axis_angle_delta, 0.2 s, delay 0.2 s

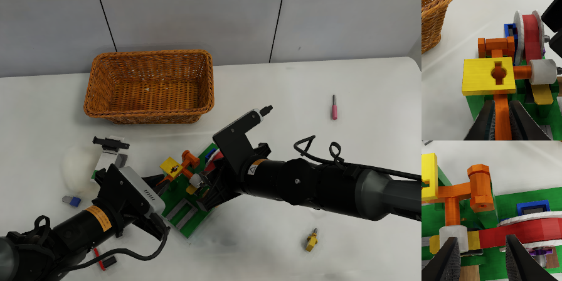R 272 -11 124, 48 51 -71, 65 -75 -10, 31. L 256 86 120, 62 -63 -46, -72 -70 -1, 10. Camera -1 15 684, 52 -4 -85, -9 -100 0

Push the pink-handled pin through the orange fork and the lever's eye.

right position: 5.1 -3.7 2.0; rotation: 0.33 0.76 -0.56 11.7; gripper: 2.5
left gripper: 0.0
